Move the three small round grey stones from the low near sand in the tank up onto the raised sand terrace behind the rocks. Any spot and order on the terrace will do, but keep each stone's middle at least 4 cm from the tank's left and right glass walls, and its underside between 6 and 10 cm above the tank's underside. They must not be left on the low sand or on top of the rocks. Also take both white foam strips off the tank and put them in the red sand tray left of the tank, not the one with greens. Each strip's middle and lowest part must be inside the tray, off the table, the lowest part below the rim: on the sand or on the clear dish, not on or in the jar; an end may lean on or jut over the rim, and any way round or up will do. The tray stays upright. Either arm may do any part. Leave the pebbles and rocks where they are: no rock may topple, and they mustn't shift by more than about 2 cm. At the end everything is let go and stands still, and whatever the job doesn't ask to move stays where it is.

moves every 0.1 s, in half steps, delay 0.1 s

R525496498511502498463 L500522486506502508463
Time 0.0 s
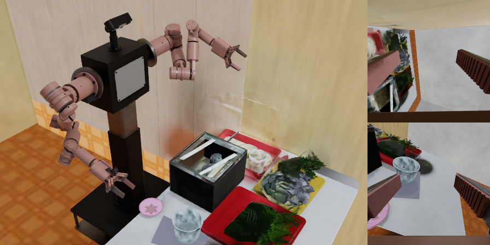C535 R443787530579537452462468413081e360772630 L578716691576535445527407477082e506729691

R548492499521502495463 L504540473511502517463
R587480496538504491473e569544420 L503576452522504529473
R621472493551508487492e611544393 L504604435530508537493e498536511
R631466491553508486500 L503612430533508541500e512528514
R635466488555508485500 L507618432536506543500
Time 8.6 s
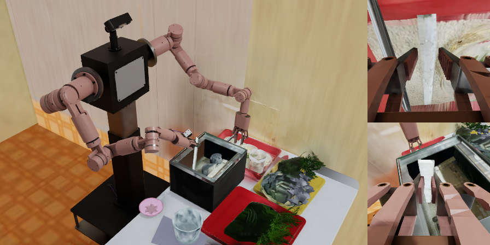C535 R515783610559562552558513419010e412767574 L579841685493600493577501436034e526756717

R490506514486476490490
R495504506492488496490
hold
hold
hold
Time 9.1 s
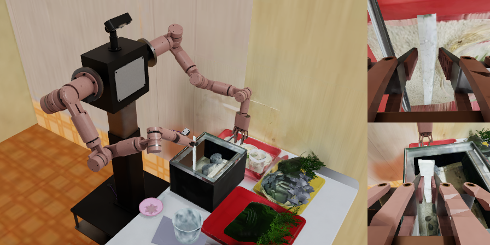C535 R513784613555563555570501429010e413766570 L579841685493600493577501436034e526756717

L500488500
L500476500
L498452497
L496432493
L487406477
L477384462
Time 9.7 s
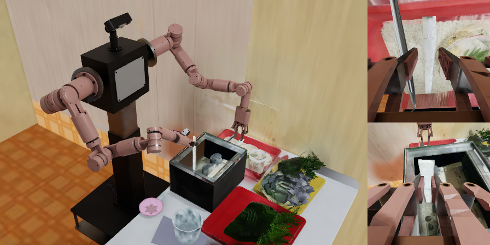C535 R513784613555563555570501429010e413766570 L578829685492599493577502437034e525753714

L471372454
L468364449
L457384437499500498540
L447406429499500498540
L434432417497502499535
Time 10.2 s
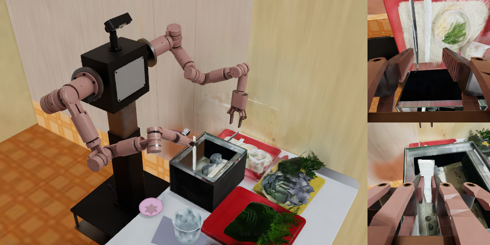C535 R513784613555563555570501429010e413766570 L568797671493599493578501437056e521741702

L428452409497502499516
L420476404492500506505
L419494402487500509500
L420508407485498513500
L419516405481498515500
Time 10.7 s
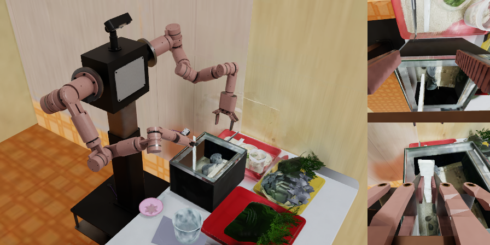C535 R513784613555563555570501429010e413766570 L548789647489598486579500438081e511733693

L442514428486498512500
L457510452491498508500
L480504477495500503500
L495500496
hold
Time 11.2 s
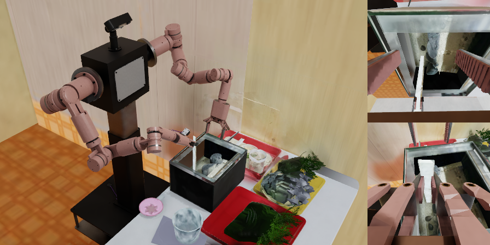C535 R513784613555563555570501429010e413766570 L536792633481595476579501439081e506734691

hold
R499504498
R499508498
R496516498
R495524496503500501490
R495526496
R495526496
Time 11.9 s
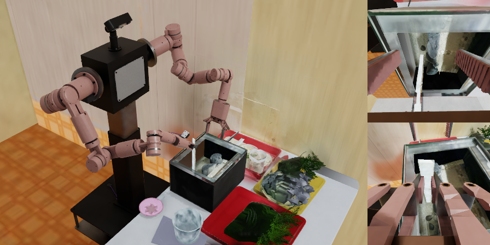C535 R512787612554563556570502429010e411767570 L536792633481595476579501439081e506734691

R500526500502500499490
R501526502
R504518507
R508512512
R518506519498498501490
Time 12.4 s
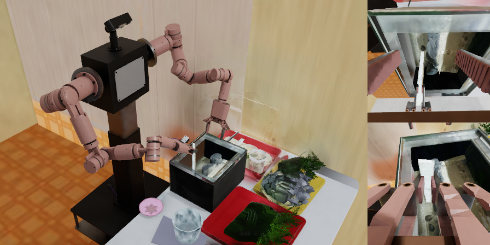C535 R513794612555562556570503428010e409769572 L536792633481595476579501439081e506734691

R525500526496498505490
R531498532
R532498534497500502490
R524498528
R519496521
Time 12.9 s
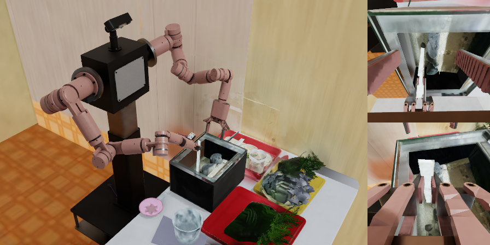C535 R520795619553565554570503429010e415765575 L536792633481595476579501439081e506734691

R504496502499498503490
R488492486
R480486475500496500490
R474482465500494500490
R470482455501492502490
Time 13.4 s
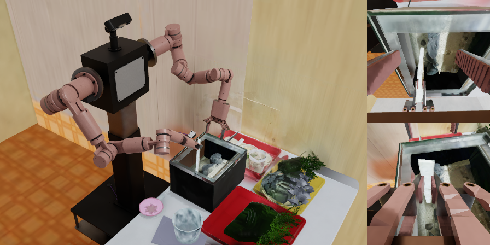C535 R518792617550566556572504431010e417763574 L536792633481595476579501439081e506734691

R467480452502490503490
R461476447501490502490
R455472441503490501490
R450482447502492499490
R447490451501496494490
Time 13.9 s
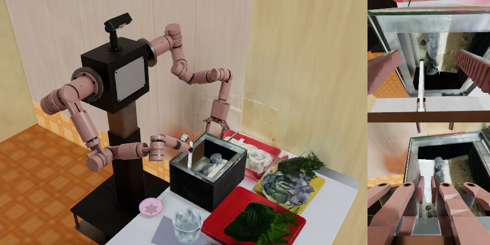C535 R507786604544565562578507438010e415762563 L536792633481595476579501439081e506734691

R463504470e467524494
R475516485501500497490e475522505
R491508497
R497504499
hold
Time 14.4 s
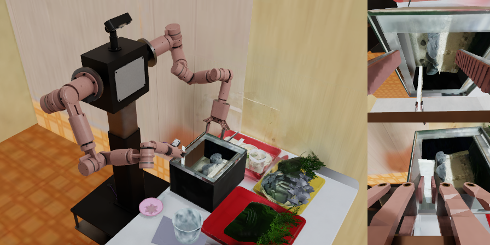C535 R499787598544564563579505439010e408766560 L536792633481595476579501439081e506734691

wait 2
R499500498501504502490
R496502498502506503490
R498512497507512507490
R499522496511520512490
R500524500504514507490
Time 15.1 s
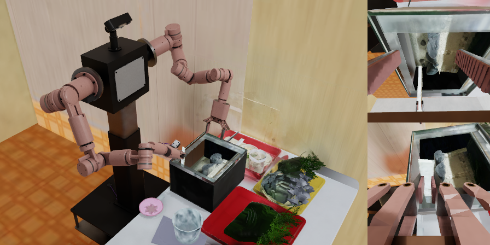C535 R499788597546563562576509435010e407767561 L536792633481595476579501439081e506734691

R501524504497506499490
R498518508493498493490
R495512513489490491490
R500508514491492494490
R509504513495496496490
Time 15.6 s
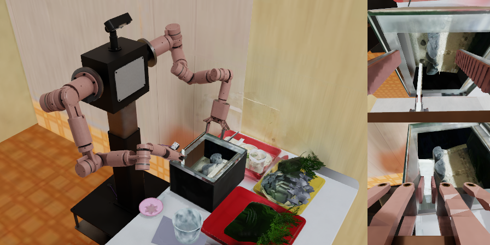C535 R499794599549564559574505433010e404770564 L536792633481595476579501439081e506734691

R516502520
R522500529
R524498532
R526498531500502500490
R526498531
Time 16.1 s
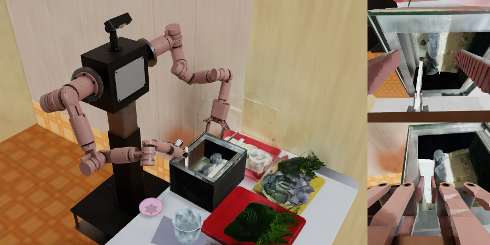C535 R504794605549565558575502434010e407769567 L536792633481595476579501439081e506734691

R524498532
R523498530
R523498530
R520498525
R516498520
